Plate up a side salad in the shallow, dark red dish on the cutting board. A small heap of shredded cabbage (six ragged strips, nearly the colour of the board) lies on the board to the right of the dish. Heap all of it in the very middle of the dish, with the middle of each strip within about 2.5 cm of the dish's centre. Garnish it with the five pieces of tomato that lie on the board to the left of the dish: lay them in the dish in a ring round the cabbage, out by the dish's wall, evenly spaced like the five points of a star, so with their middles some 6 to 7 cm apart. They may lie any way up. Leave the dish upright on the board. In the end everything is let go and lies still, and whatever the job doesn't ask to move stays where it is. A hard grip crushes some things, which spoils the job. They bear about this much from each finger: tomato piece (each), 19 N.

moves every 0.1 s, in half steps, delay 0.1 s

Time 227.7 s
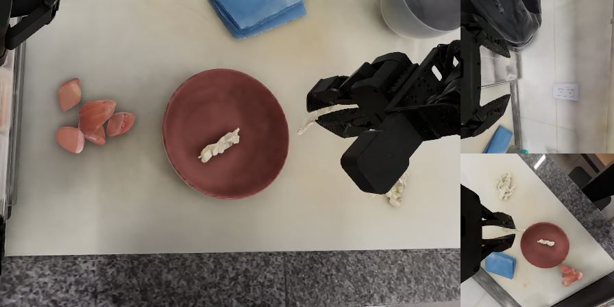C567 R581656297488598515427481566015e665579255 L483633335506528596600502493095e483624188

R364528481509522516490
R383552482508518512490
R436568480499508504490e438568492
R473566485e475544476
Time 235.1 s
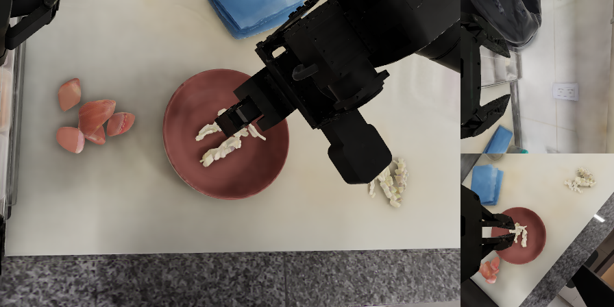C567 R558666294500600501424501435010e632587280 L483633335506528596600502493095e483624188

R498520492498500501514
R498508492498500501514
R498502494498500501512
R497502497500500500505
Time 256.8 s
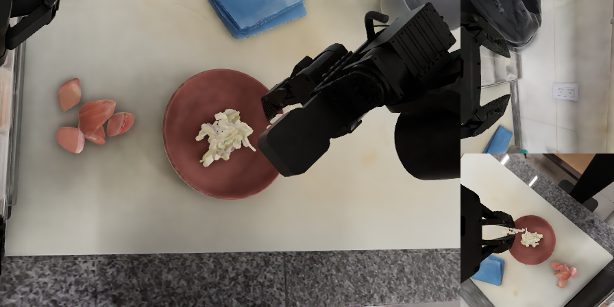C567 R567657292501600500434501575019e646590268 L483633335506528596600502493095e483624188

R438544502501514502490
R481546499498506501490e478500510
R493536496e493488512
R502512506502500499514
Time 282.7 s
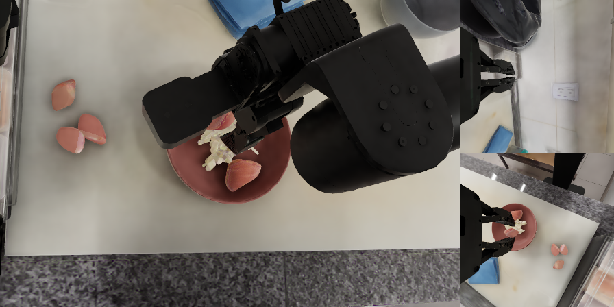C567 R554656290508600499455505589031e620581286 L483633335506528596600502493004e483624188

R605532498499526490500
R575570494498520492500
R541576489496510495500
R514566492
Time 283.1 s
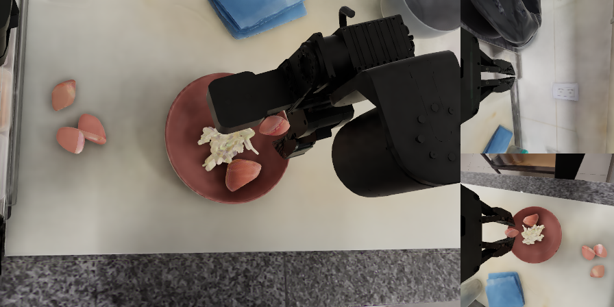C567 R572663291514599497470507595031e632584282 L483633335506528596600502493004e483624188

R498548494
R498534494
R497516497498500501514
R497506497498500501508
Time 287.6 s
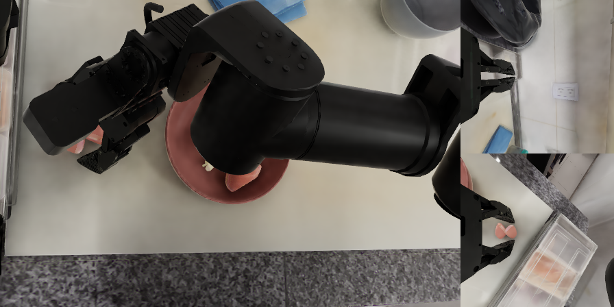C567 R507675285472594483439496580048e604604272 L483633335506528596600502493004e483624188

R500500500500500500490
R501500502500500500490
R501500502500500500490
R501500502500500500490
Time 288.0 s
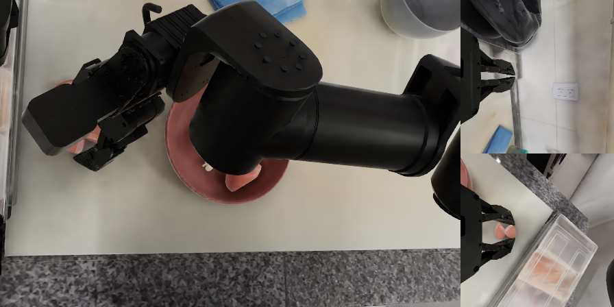C567 R507675284472594483439496579037e603604272 L483633335506528596600502493004e483624188

R501502502500500500490
R502502501500500500490
R502502501500500500490
R502502501500500500495
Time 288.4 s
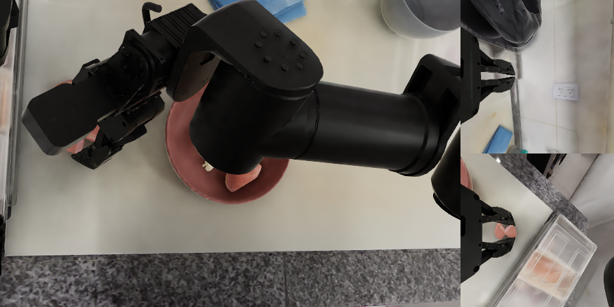C567 R507675284472594483439496579032e604604272 L483633335506528596600502493004e483624188

R502502501500500500495
R502490501500500500495
R502478501500500500505
R498448501
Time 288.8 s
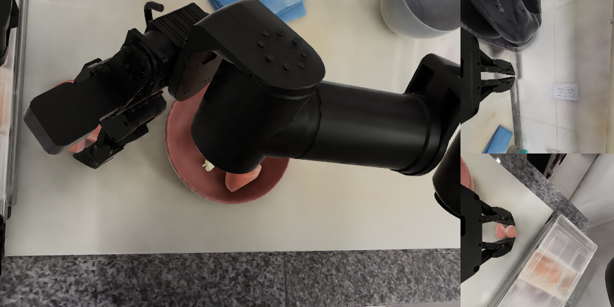C567 R507675285472594483439496579032e604604273 L483633335506528596600502493004e483624188

R496426501
R494428502
R497442503
R498468501
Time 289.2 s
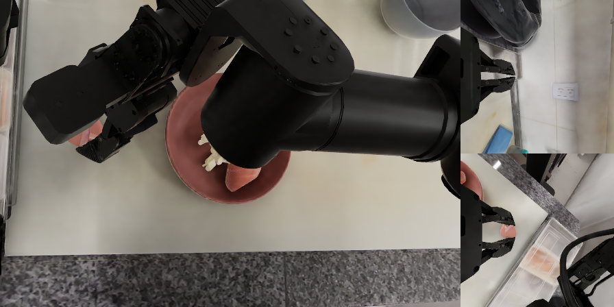C567 R507663284472594483439497579032e604600276 L483633335506528596600502493004e483624188

R496486501
hold
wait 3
R522492506501492498500
R547488514501482498500
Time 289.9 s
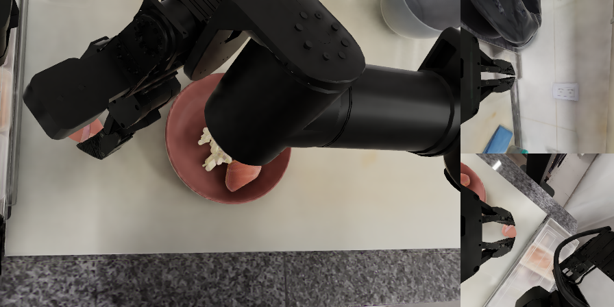C567 R508660285472594483438496578032e606599277 L483633335506528596600502493004e483624188

R590484533505470495500
R618482546506462492500
R636486556508458492500
R638492556509456494500
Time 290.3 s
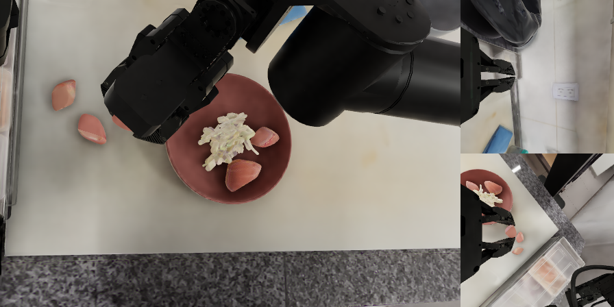C567 R525657289480596479420497560032e619592280 L483633335506528596600502493004e483624188

R640496557509456494500
R642500557509458494500
R618532546509468494500
R593564537507476494500
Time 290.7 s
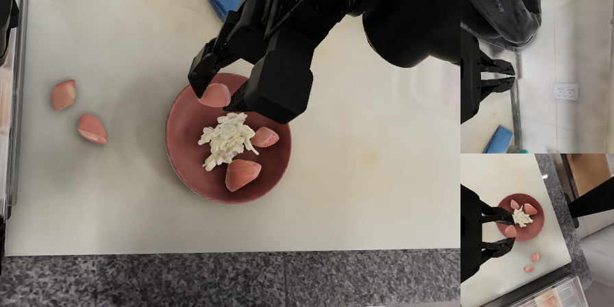C567 R551657299490597480405497531032e636584280 L483633335506528596600502493004e483624188

R550574515501486498500
R520570505
R503552495e489530489
R500536492e491526490
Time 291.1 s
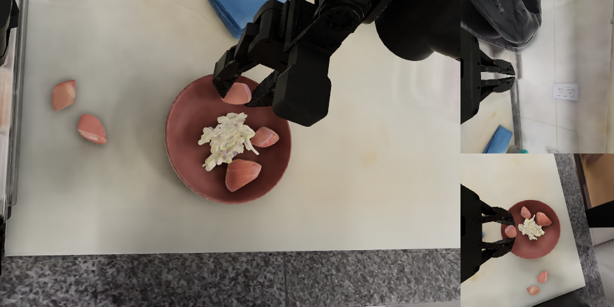C567 R560669303494598482403498522032e638584278 L483633335506528596600502493004e483624188

R498518494498500501514
R497508497500500500508
R498502499500500500506
R499502496
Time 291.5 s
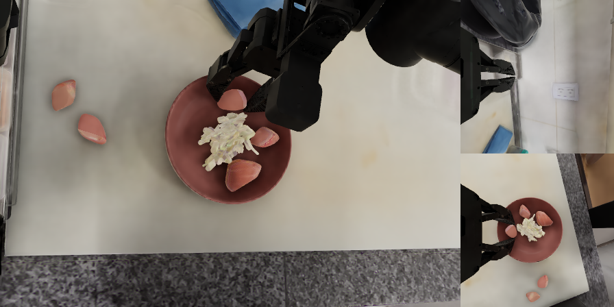C567 R560673303494598481403498523040e637587277 L483633335506528596600502493004e483624188

R499502496
R499502496
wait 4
R500478500
R500454500
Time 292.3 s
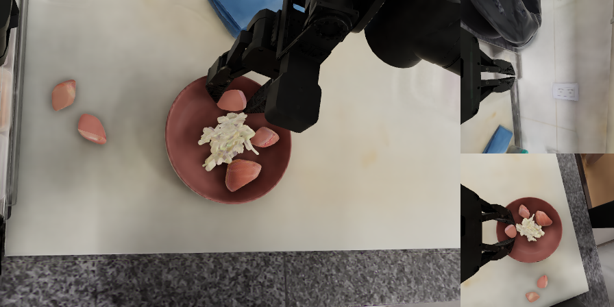C567 R560672302494598481403498522040e637586277 L483633335506528596600502493004e483624188

R480422501504502499522
R462404496508502498522
R416434480514500498517
R386474471518502497507
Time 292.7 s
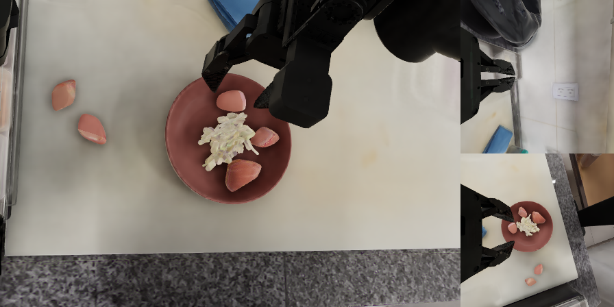C567 R555659300495599484403499525058e636584279 L483633335506528596600502493004e483624188

R369496453515500496500
R369502453514500496500
R373516454512500497500
R380528456511500495500
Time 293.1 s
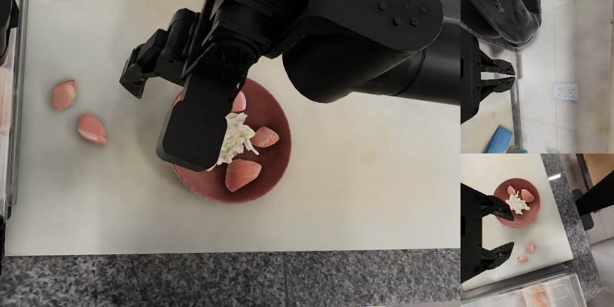C567 R530658294498600496404499527062e617588283 L483633335506528596600502493004e483624188

R414534465507500496500e405504501
R441536475e435498499
R477520498
R494506502
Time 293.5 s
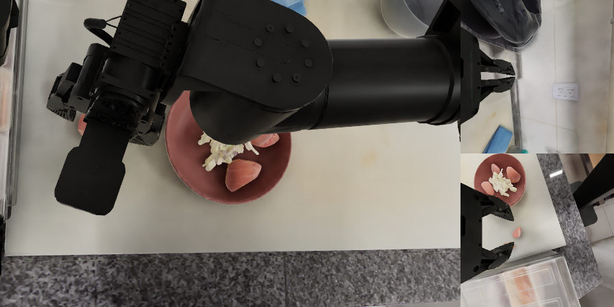C567 R515664288499600499404500527062e600590283 L483633335506528596600502493004e483624188

R501498504
R501498504
R501498504
R501500504
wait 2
R501520502
R499540502
R499550496
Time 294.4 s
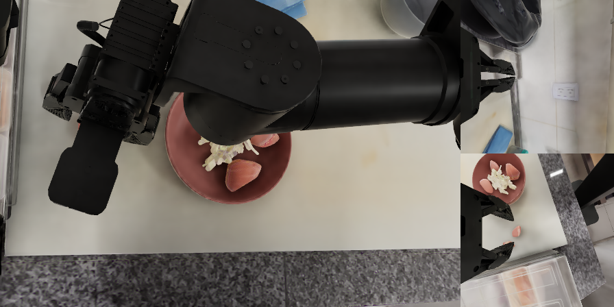C567 R514667289500600500404499528062e599591283 L483633335506528596600502493004e483624188

R498548494
R498536494
R499526496
R499514496500498500495
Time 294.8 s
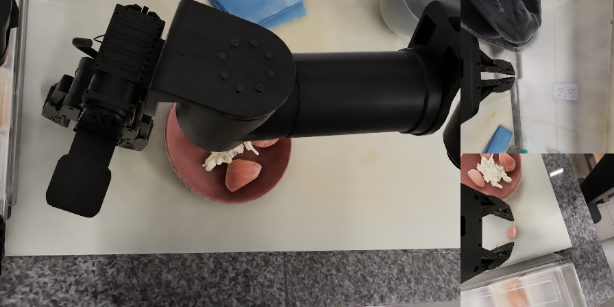C567 R514675289500600500404500528062e598593281 L483633335506528596600502493004e483624188

R499506496500498500495
R499502496500500500490
R497500497500500500490
R499500496500500500490
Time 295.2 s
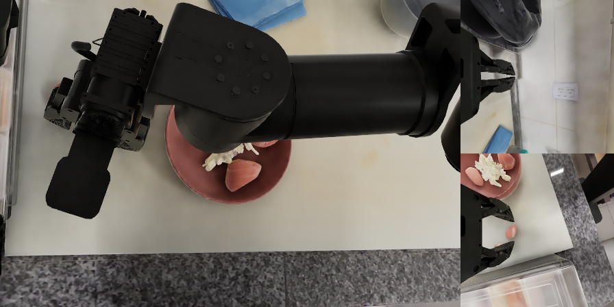C567 R514676288500600500404500527055e598593281 L483633335506528596600502493004e483624188

R499502498500500500490
R499502498500500500490
R500500500500500500490
R500500500500500500490
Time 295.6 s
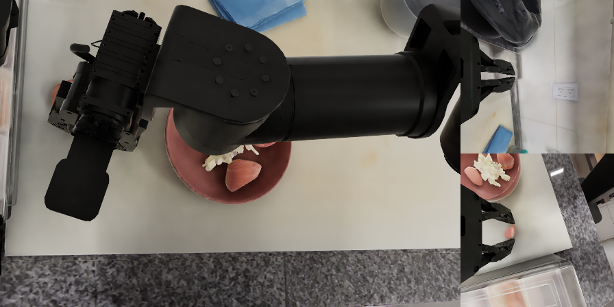C567 R514676288500600500404500527042e597594281 L483633335506528596600502493004e483624188

R500500500500500500490
R500500500500500500490
R498502501500500500490
R498502501500500500490
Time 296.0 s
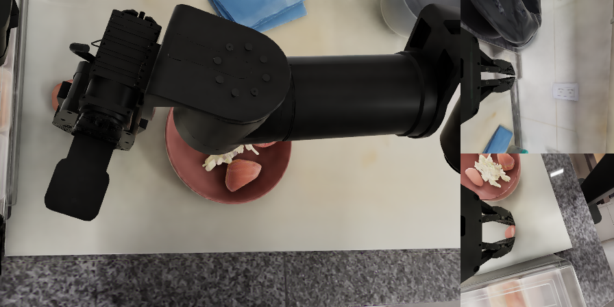C567 R514676288500600500404500527033e597594281 L483633335506528596600502493004e483624188

R501502502500500500490
R502502501500500500490
R500502500500500500490
R502504499500500500495
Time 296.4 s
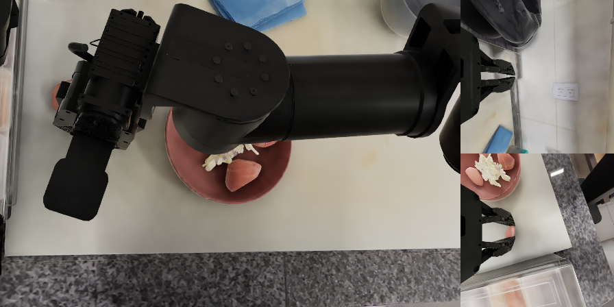C567 R514676288500600500404500527029e597594281 L483633335506528596600502493004e483624188

R502504501500500500495
R502490499500500500495
R502478499500500500505
R501448502
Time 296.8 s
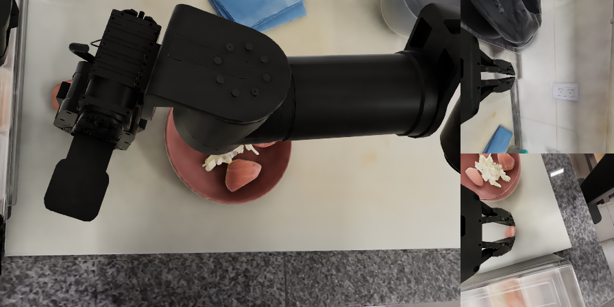C567 R514675288500600500404500527029e598593281 L483633335506528596600502493004e483624188

R499426504
R498428507
R497440505
R499466504
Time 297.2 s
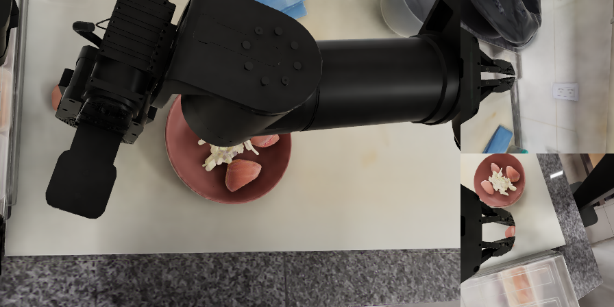C567 R514663287500600500404501527029e599590283 L483633335506528596600502493004e483624188

R499486504
hold
hold
hold
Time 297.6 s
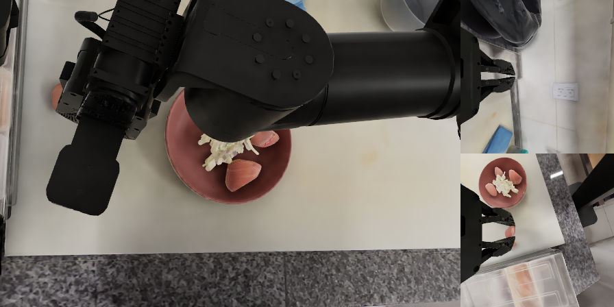C567 R514660288500600500404500527029e599588284 L483633335506528596600502493004e483624188

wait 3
R511496503500486500500
R524490504500472500500
R544484515501454502500
R555480518501438502500
R565484526502434499500e551442526
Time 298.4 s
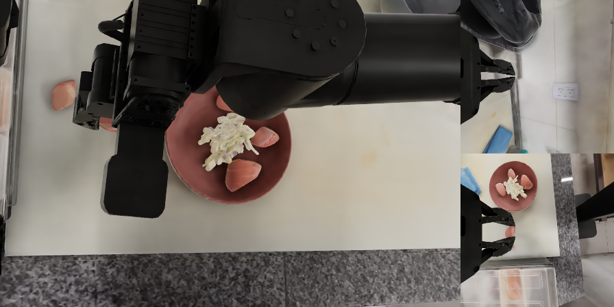C567 R519658288500600499400500499029e605584287 L483633335506528596600502493004e483624188

R565490526504432499500e539444521
R568496527504430499500
R565498526502432499500
R565500526502432499500
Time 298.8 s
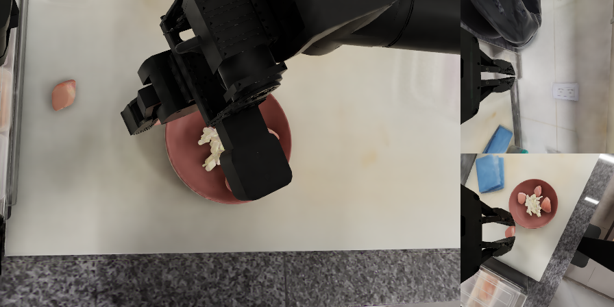C567 R532656290499600499414499449029e613574290 L483633335506528596600502493004e483624188

R565498526502432499500
R558526522501440498500e503510497
R548554518501448498500e499536490
R522574498498474501500
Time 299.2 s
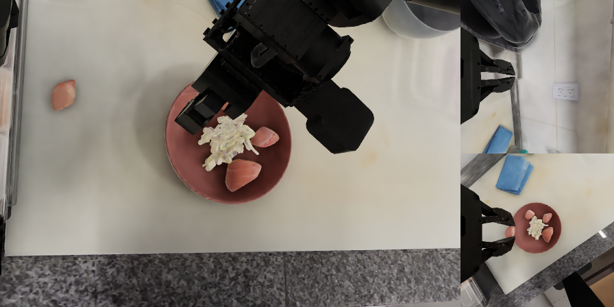C567 R545659295500600501447501415029e614571291 L483633335506528596600502493004e483624188

R504572491498494501500
R499556488
R499540490
R498520494498500501514
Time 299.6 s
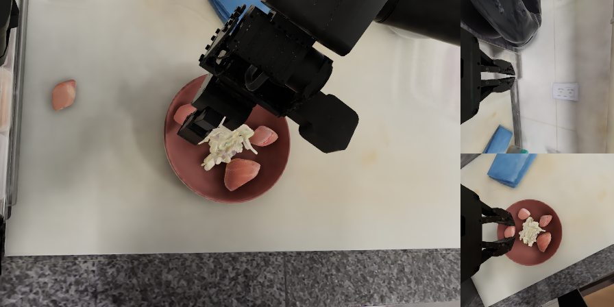C567 R547671295500600501453501412029e614579289 L483633335506528596600502493004e483624188

R498508494498500501511
R499502496498500501509
R499504496
R499504498
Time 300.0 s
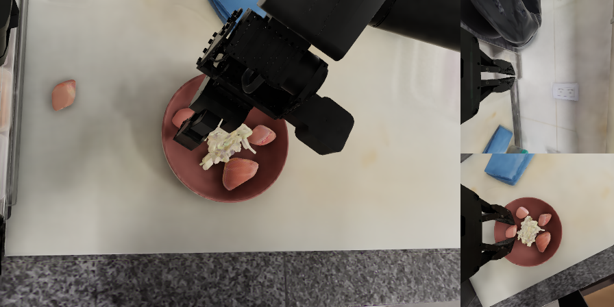C567 R546673295500600500453500412039e613580288 L483633335506528596600502493004e483624188

R499502496e497494503
hold
hold
hold
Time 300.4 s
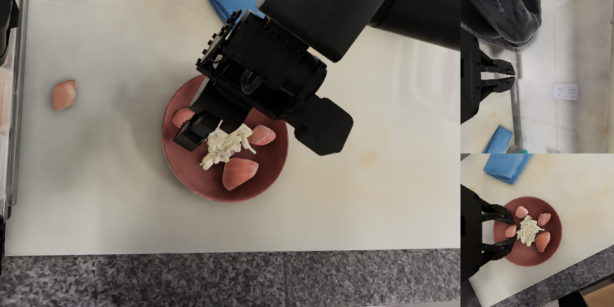C567 R547673295500600500453500412039e613579289 L483633335506528596600502493004e483624188

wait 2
R500474500
R500448500
R492420510501516496513
R485406512498532494513
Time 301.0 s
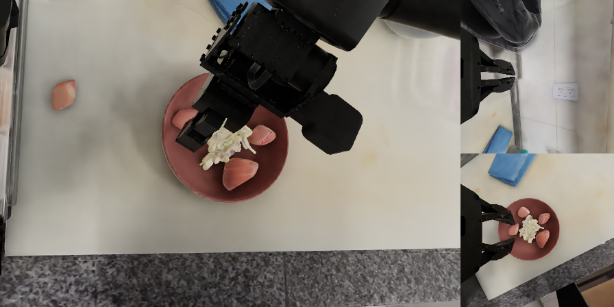C567 R546666293500600498451499413041e613576290 L483633335506528596600502493004e483624188

R473440516497550490510
R467482515495562489500
R467504509491566490500
R464504506489566491500e490534492
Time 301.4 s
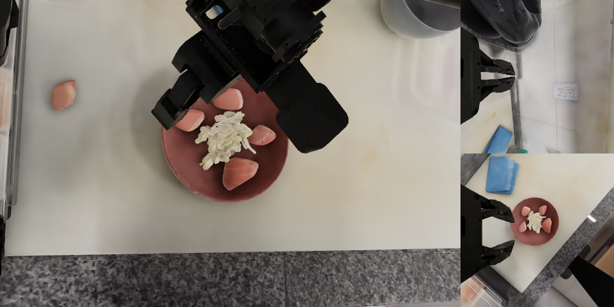C567 R539656295504600493422499438052e611570292 L483633335506528596600502493004e483624188

R463506502486566494500e493540489
R457508495483568498500
R461506500485568498500
R461504500485568498500
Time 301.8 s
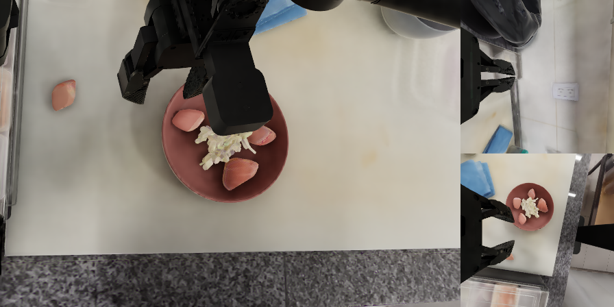C567 R531656297502598482401499483052e610575290 L483633335506528596600502493004e483624188

R460504498485566500500
R460504498485566504500
R458504497485566506500
R462504498485566506500
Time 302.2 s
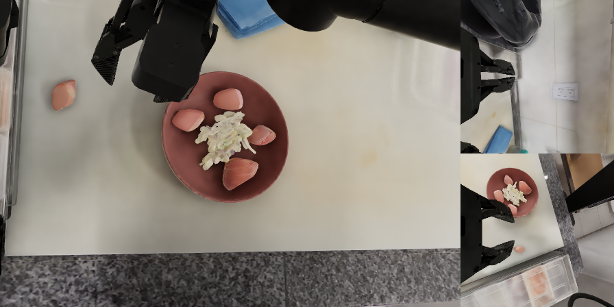C567 R522657298490596474405499533052e610581288 L483633335506528596600502493004e483624188

R460502497488566508500e508548475
R460504498488568509500e505554472
R451514495489566513500
R447520496489564513500
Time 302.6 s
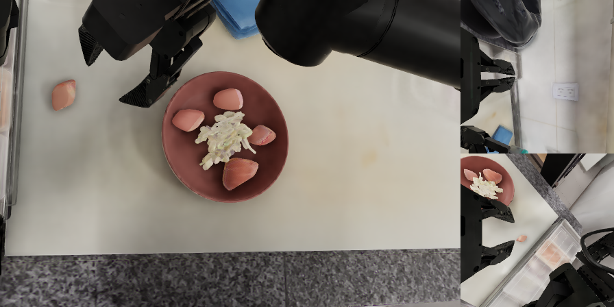C567 R514657300471593477433498574052e611589284 L483633335506528596600502493004e483624188

R450534491492540508500
R452546490495520504500
R474532497496508501500
R493512496
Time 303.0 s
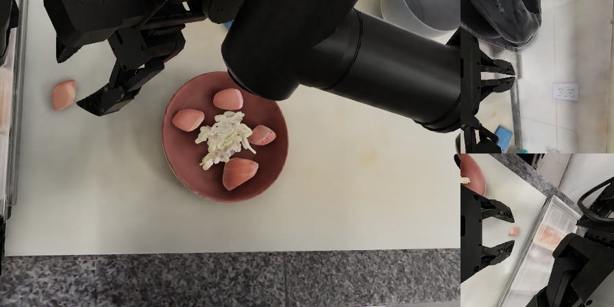C567 R505664300461590482455498589052e606597279 L483633335506528596600502493004e483624188

hold
hold
hold
R502522499
R502540499
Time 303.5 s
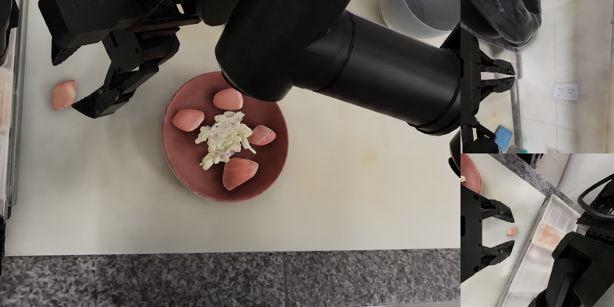C567 R504665300460590482455498589052e605598278 L483633335506528596600502493004e483624188

R502548499
R499544498
R499534498
R501526496
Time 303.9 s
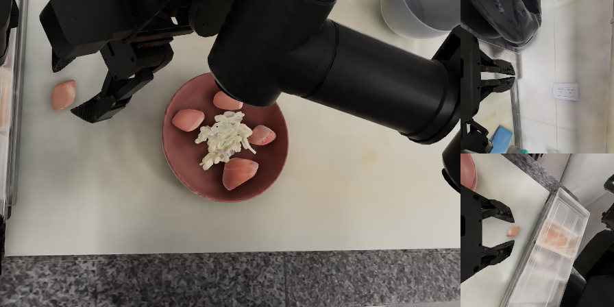C567 R504673300460590482455498589052e604600276 L483633335506528596600502493004e483624188

R499512498500500500495
R499504498500500500495
R498500499502500499490
R498500499502500499490
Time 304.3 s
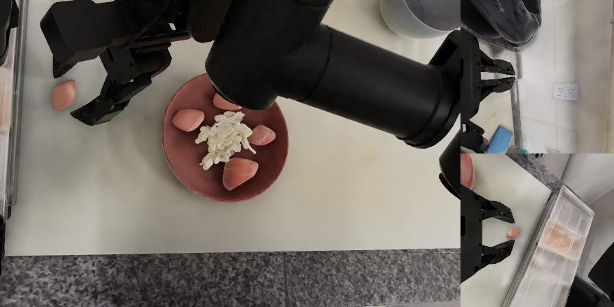C567 R505675300460590482455499590048e604601276 L483633335506528596600502493004e483624188

R498500499500498500490
R498500499500498500490
R500500500500500500490
R500498500500500500490
